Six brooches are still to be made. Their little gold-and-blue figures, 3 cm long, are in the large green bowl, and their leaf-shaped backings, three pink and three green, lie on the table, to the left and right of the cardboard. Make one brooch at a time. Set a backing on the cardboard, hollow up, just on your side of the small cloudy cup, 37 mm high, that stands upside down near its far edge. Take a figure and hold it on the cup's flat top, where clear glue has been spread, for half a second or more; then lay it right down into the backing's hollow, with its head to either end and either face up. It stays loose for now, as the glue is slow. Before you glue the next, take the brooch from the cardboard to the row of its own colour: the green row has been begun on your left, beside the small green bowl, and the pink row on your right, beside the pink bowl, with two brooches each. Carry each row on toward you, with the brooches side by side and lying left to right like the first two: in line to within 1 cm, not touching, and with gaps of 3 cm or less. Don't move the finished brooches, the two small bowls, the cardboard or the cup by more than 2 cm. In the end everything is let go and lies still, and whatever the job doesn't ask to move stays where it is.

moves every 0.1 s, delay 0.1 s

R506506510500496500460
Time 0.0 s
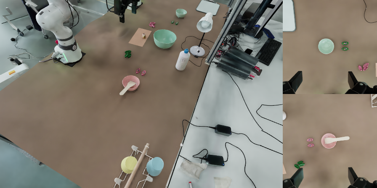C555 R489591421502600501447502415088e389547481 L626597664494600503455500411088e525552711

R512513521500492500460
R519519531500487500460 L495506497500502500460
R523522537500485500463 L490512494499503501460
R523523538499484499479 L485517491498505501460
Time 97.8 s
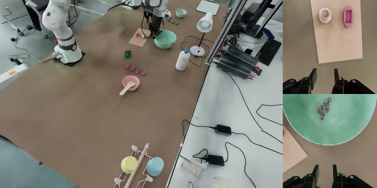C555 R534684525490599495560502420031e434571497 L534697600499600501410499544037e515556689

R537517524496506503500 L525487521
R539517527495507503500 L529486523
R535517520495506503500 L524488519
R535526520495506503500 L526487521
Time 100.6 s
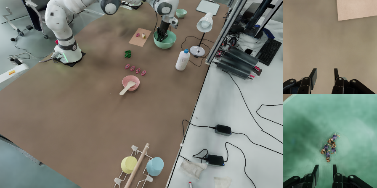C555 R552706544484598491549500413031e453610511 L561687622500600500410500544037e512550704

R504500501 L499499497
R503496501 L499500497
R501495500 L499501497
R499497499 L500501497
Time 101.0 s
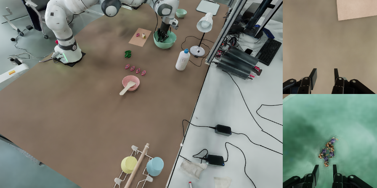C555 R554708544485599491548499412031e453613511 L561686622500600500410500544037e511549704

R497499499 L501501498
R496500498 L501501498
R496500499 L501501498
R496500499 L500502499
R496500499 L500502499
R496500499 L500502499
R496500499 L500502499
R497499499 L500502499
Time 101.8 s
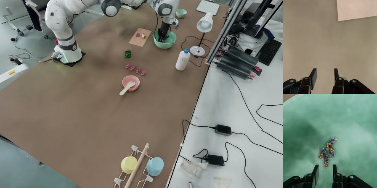C555 R554708544486599491548499412031e453613512 L561686622500600500410500544037e511549704

R497498499 L500502499
R498498499 L500502499
R499497499 L500502499
R499497499
R499497499
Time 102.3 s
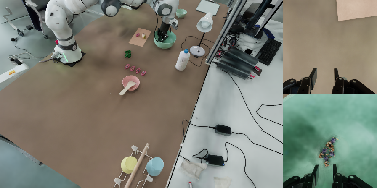C555 R553708544485598491548499412031e453613512 L561687622500600500410500544037e511549704

R499498499
hold
hold
hold
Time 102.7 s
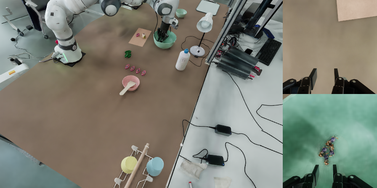C555 R553707544485598491548499412031e453612511 L561687622500600500410500544037e512550704

hold
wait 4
R501505502501500500490
R501509502501501500490
R501512501501501500491
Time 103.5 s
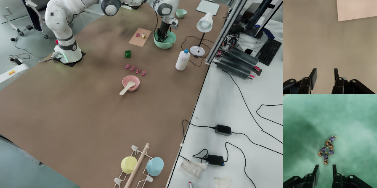C555 R553707544485598491548499412025e453612511 L561687622500600500410500544037e512550704

R502513502
R503515502
R504516503
R504517503
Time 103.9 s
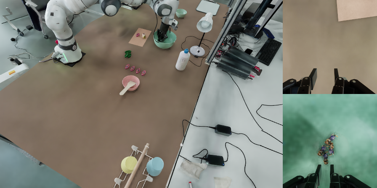C555 R552709543483598490548499412021e453612511 L561687622500600500410500544037e512550704

R505516503
R506513503
R506510503
R507508503
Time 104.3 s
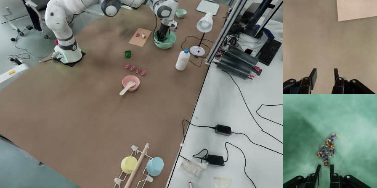C555 R551711543483598490548500412021e453613511 L561687622500600500410500544037e512550704

R507508503
R507508503
R506507503
R504505503
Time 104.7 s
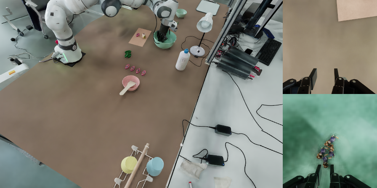C555 R552712543484598491548500412021e453613511 L561687622500600500410500544037e512550704

R503502502
R503500502
R502500502
R502500502
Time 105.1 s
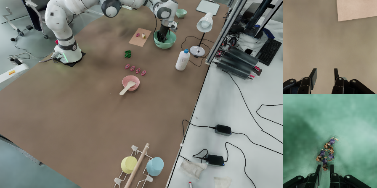C555 R553713543485598491548500412021e454614511 L561687622500600500410500544037e512550704

hold
R499499502
R498498502
R497498502
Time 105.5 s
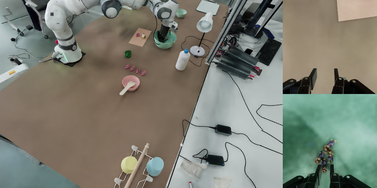C555 R554714543485599492547500412021e454615511 L561687622500600500410500544037e512550704

R497498501
R497499501
R497499500
R498499499
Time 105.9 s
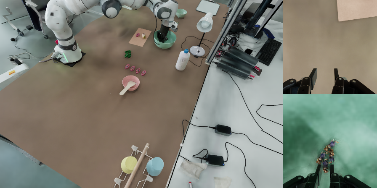C555 R553713544485599492547500412021e454615511 L561687622500600500410500544037e512550704

R498499499
R498499499
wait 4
R499499499499500500479
R499499499499500500479
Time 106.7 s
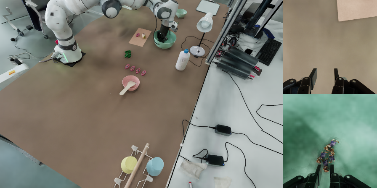C555 R553713544485599492547500412020e454615511 L561687622500600500410500544037e512550704

R499499499500500500481
R500499500500500500489
R500499500500500500489
R500499500500500500489
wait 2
R502486501
R503473502
